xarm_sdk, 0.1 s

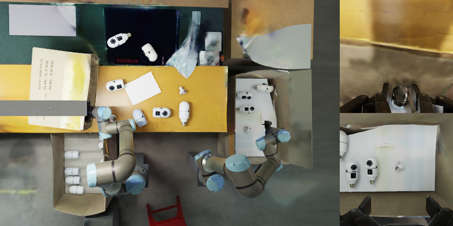R 307 -627 600, 0 1 -100, -100 1 0, 87. L 443 604 584, -1 59 -81, -100 0 1, 38. Camera 520 190 2660, -4 -8 -100, 0 -100 8
right.set_servo_cartesian([307.3, -626.7, 599.9, 179.9, 0.4, -90.3])
right.set_gripper_position(846)
left.set_servo_cartesian([442.7, 603.6, 583.8, 179.6, 35.9, -90.1])
left.set_gripper_position(371)

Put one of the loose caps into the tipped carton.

right.set_servo_cartesian([307.2, -626.9, 599.8, 179.9, 0.3, -90.3])
right.set_gripper_position(850)
left.set_servo_cartesian([442.0, 584.9, 608.3, 179.8, 35.6, -90.0])
left.set_gripper_position(379)
